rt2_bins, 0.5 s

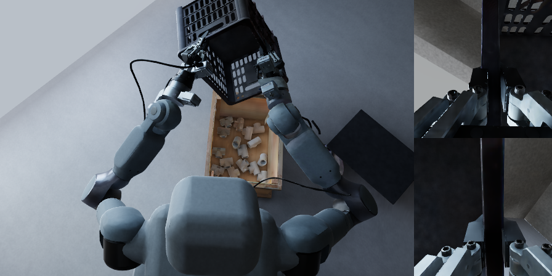R 664 -149 613, 98 18 -9, 20 -85 49, 14. L 640 40 679, 91 -40 15, -9 -51 -85, 10. Camera -13 6 1585, 32 2 -95, 5 -100 -1

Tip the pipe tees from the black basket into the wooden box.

0 165 149 117 153 154 130 255 174 141 137 153 155 129 255
